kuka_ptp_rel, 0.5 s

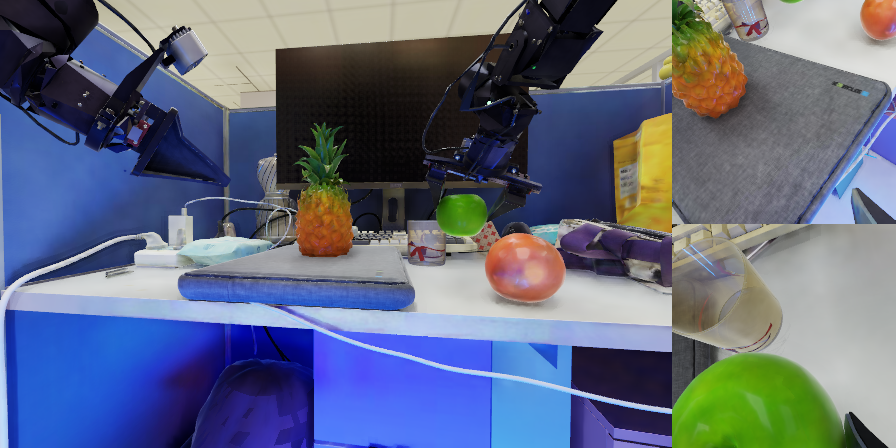R joints 11 103 74 -15 3 31, 495 -230 111, 69 5 -72, -26 -91 -32, 77. L joints -18 67 32 6 31 33, 301 120 149, 55 -72 -43, -83 -50 -24, 88. Camera -30 -18 99, 100 1 -2, 1 -100 0

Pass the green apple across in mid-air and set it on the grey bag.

R: PTP_REL {A1 3.60, A2 -5.06, A3 -5.37, A4 1.22, A5 -4.69, A6 -4.06}
R: GRIP(62.2)
L: PTP_REL {A1 0.61, A2 9.91, A3 10.71, A4 -7.36, A5 8.82, A6 13.29}
